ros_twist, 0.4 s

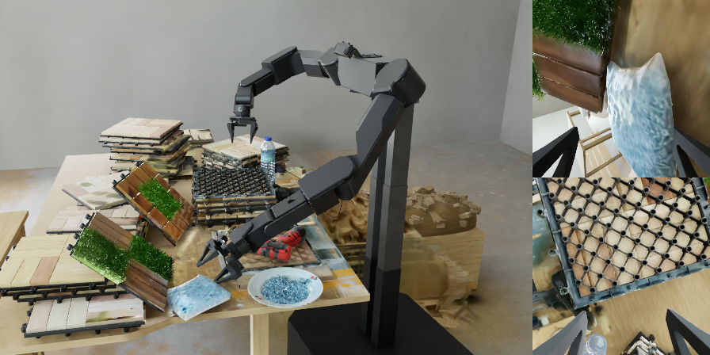R 342 -378 249, 19 37 -91, 88 -47 0, 72. L 656 286 64, 83 5 -56, -55 -4 -83, 81. Camera 984 1687 878, -32 -88 -34, -94 34 0

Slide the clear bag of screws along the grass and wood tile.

right_twist: {linear: {x: 0.000, y: 0.000, z: 0.000}, angular: {x: 0.00, y: 0.00, z: 0.00}}
right_gripper: {position: 0.072}
left_twist: {linear: {x: 0.002, y: -0.001, z: 0.006}, angular: {x: 0.02, y: -0.16, z: -0.01}}
left_gripper: {position: 0.089}
